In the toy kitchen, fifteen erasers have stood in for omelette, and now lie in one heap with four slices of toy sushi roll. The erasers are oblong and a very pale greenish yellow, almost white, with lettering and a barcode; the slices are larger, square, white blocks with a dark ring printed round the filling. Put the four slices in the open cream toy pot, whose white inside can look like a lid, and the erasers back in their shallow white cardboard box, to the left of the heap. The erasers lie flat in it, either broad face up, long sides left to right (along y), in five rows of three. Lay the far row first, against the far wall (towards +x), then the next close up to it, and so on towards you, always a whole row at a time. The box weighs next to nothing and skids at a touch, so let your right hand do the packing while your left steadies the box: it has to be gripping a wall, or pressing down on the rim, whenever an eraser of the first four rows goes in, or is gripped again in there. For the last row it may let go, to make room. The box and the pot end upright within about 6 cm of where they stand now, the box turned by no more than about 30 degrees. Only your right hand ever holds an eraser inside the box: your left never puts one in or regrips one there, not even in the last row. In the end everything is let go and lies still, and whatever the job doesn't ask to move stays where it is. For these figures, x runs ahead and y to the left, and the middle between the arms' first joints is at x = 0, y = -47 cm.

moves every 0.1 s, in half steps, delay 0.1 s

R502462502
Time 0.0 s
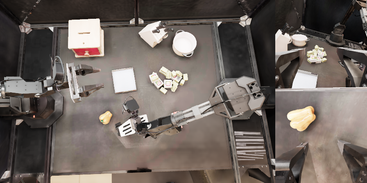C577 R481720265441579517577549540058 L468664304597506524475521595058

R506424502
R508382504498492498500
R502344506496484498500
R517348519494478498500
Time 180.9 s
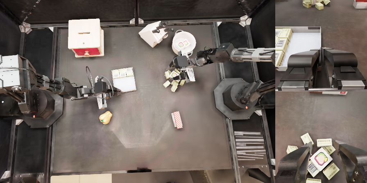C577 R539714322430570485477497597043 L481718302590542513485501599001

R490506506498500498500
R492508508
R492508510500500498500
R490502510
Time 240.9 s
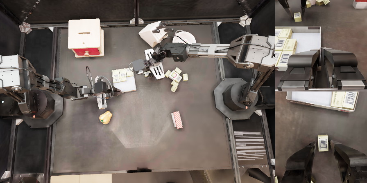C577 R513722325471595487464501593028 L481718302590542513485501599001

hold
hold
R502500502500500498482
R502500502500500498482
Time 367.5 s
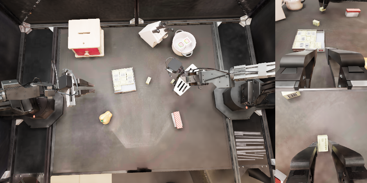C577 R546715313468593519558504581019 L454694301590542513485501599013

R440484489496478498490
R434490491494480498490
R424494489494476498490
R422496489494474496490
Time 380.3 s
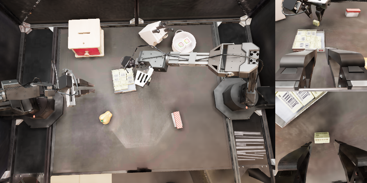C577 R515719317515599493541500591043 L454694301590542513485501599013

R494516496
R494512498
R494512498
R494512498
R494512498
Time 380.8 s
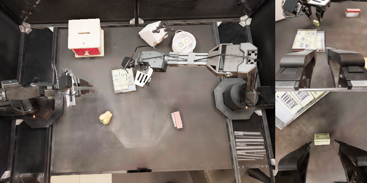C577 R515720317515599493541500591043 L454694301590542513485501599013

R494508498
R496506496
R498502498
hold
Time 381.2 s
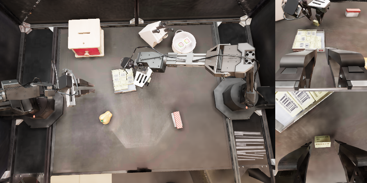C577 R515721317516598493541500591043 L454694301590542513485501599013

hold
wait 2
R500500500500500500477
R498500500500500500477
R500500500500500500487
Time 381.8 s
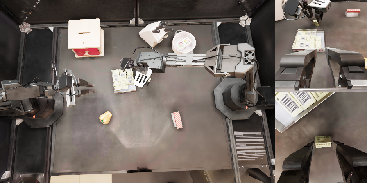C577 R515721317516598493541500591032 L454694301590542513485501599013

R500498498500500500491
R502500500500500500491
R502500498500500500491
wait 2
R500480500500500504490
R500464500502500506490
R500464500507508518490
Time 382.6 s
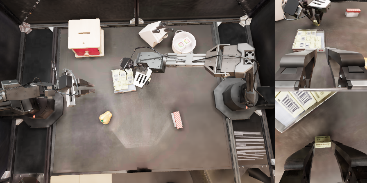C577 R514721317515599493541500591030 L454694301590542513485501599013

R502474500513516529490
R500486500516522535490
R500492502516522535490
R500492502518520535490
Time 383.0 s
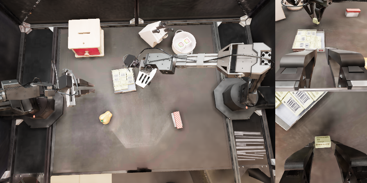C577 R514718317499600500550501587030 L454694301590542513485501599013

R500492502520522535490
R500492500522522535490
R502494500523520533490
R500494502525518533490
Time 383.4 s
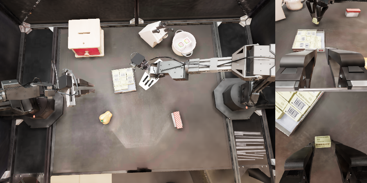C577 R513717317479597514563502578030 L454694301590542513485501599013

R502494502527518531490
R502494502529516529490
R502494502531514529490
R502494504533514527490
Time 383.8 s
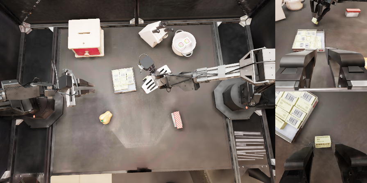C577 R513716318464587533574505567030 L454694301590542513485501599013

R502496504535514526490
R508490502533512520490
R514492501531510515490
R514510503522506503490
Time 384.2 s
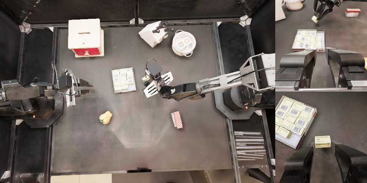C577 R512713317454572552580509559030 L454694301590542513485501599013

R512526503514502495490
R512532507508500490490
R508528506504500492490
R508526506502500492490
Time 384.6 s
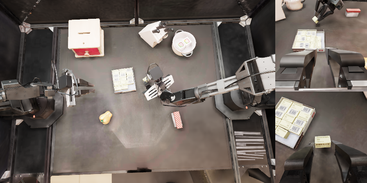C577 R513715317455568557581505559030 L454694301590542513485501599013

R506526506502500492490
R506526506502500492490
R504524506502502494490
R502516508
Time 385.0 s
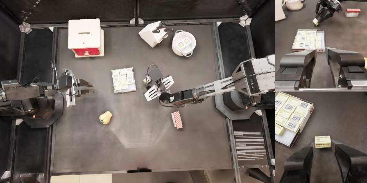C577 R514718316457570557581502559030 L454694301590542513485501599013

R502510508
R500508506
R502506508
R502506508
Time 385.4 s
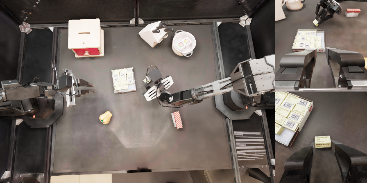C577 R514719316457570557581501559030 L454694301590542513485501599013

R502504506
R500502504
hold
hold
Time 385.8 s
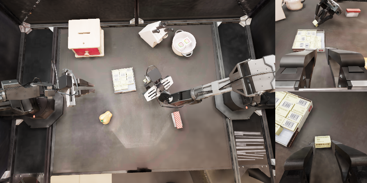C577 R514720317458570558581500559030 L454694301590542513485501599013

hold
R502500502500500500514
R502500502502500500511
R502500502500500500506
hold
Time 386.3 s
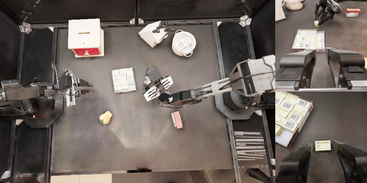C577 R514720317457569558581500559040 L454694301590542513485501599013

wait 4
R502482500500500504500
R500460498500500508500
R500456498492488502500
R502464498484474491500
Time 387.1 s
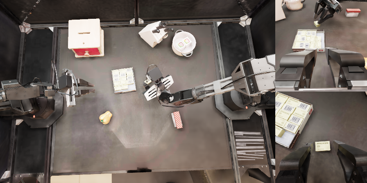C577 R514717317456569557580502560040 L454694301590542513485501599013

R504478502481468485500
R504486502481468485500
R502492498483470485500
R500494494483470485500
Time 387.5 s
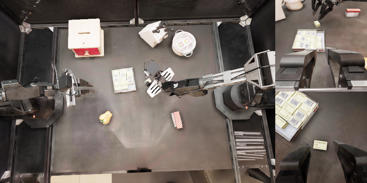C577 R515714318455579541566499575040 L454694301590542513485501599013

R496492494483470487500
R490486496484470489500
R490484498486472491500
R488482495488472491500
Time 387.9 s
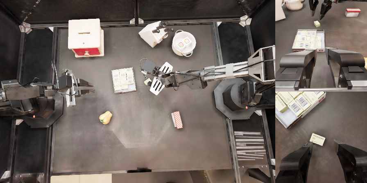C577 R517716317460588525548497588040 L454694301590542513485501599013

R488482497490472492500
R488484497490470492500
R488484497492470494500
R490490498494470494500
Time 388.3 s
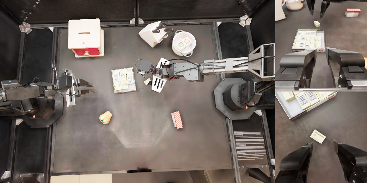C577 R517715317464592513527497596040 L454694301590542513485501599013

R490494498496470494500
R490494500498468494500
R490494500498468494500
R492494502500470496500
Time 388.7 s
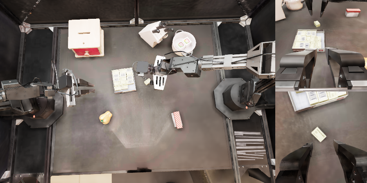C577 R517714317468595504506498600040 L454694301590542513485501599013

R492494502500470498500
R492496500500468498500
R490496500500468500500
R490496500500468502500
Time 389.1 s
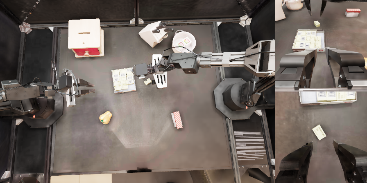C577 R518714317471596498484497599040 L454694301590542513485501599013

R490494502500468504500
R490494502500468506500
R490494502500468506500
R490492502498468506500
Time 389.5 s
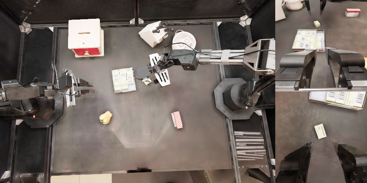C577 R518714317471596493462496592040 L454694301590542513485501599013

R490492500498468508500
R490494502496470510500
R490494500496482508500
R490496500496494504500
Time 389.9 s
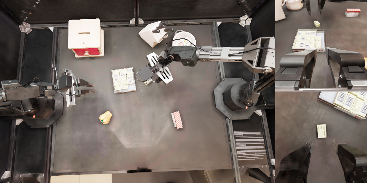C577 R518713318471595486444495583040 L454694301590542513485501599013

R488494499
R488496497
R488496497
R490494500
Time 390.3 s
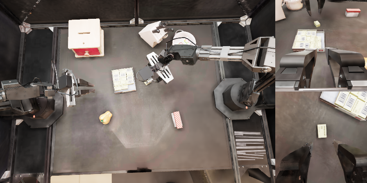C577 R518713318471594484442496582040 L454694301590542513485501599013

R492496500
R494498498
hold
hold
